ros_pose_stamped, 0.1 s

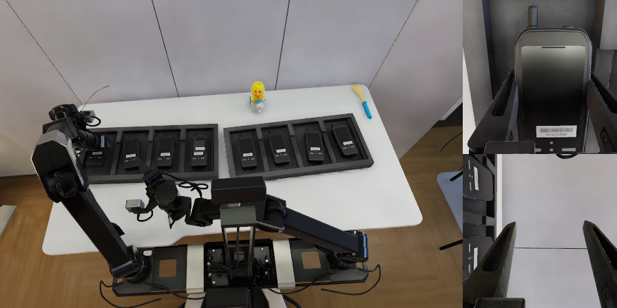R 249 273 145, 78 63 0, 0 0 100, 59. L 395 465 49, 40 -1 -92, -2 -100 0, 54. Camera -161 11 890, 50 -1 -86, -5 -100 -2
right_pose: {position: {x: 0.2489, y: 0.2734, z: 0.1454}, orientation: {x: 0.306, y: 0.638, z: 0.637, w: 0.306}}
right_gripper: {position: 0.0591}
left_pose: {position: {x: 0.3948, y: 0.4653, z: 0.0486}, orientation: {x: 0.979, y: -0.010, z: 0.203, w: 0.001}}
left_gripper: {position: 0.0543}

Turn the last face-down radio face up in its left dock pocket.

right_pose: {position: {x: 0.2490, y: 0.2733, z: 0.1457}, orientation: {x: 0.306, y: 0.638, z: 0.637, w: 0.306}}
right_gripper: {position: 0.0599}
left_pose: {position: {x: 0.3966, y: 0.4700, z: 0.0426}, orientation: {x: 0.977, y: -0.009, z: 0.212, w: -0.002}}
left_gripper: {position: 0.0135}
